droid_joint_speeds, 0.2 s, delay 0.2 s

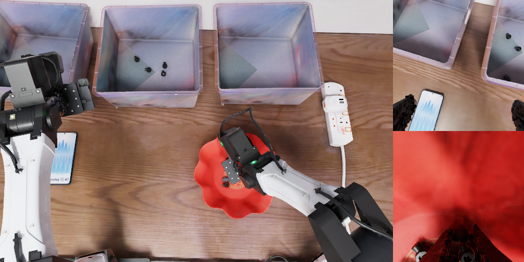R joints 35 101 48 -17 8 4, 302 -80 20, 36 5 -93, 46 -88 13, 18. L joints 13 85 77 -43 2 0, 390 345 250, 62 15 -77, 23 -97 0, 89. Camera 57 45 914, 35 0 -94, 2 -100 1

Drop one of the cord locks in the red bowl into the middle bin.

[0.04, -0.38, 0.00, -0.16, 0.02, 0.04, 1.00, 0.00, 0.00, 0.00, 0.00, 0.00, 0.00, 0.00]
